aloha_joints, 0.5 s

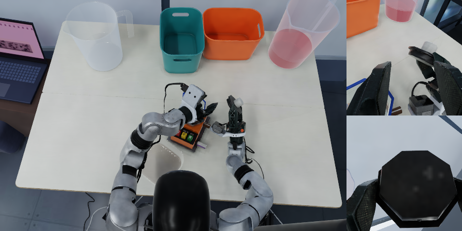R joints -42 -44 57 21 -39 45 -56, 394 -183 184, 80 13 59, -59 39 71, 71. L joints -79 13 -11 3 -81 69 37, 367 -84 259, 63 -70 -34, -68 -71 20, 42. Camera -16 21 990, 41 1 -91, 5 -100 1
[-1.378, 0.228, -0.199, 0.052, -1.420, 1.199, 0.643, 0.51, -0.740, -0.766, 1.001, 0.363, -0.676, 0.778, -0.972, 0.86]

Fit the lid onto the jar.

[-1.388, 0.252, -0.242, 0.048, -1.442, 1.166, 0.647, 0.52, -0.861, -0.853, 1.170, 0.445, -0.922, 0.872, -0.926, 0.65]
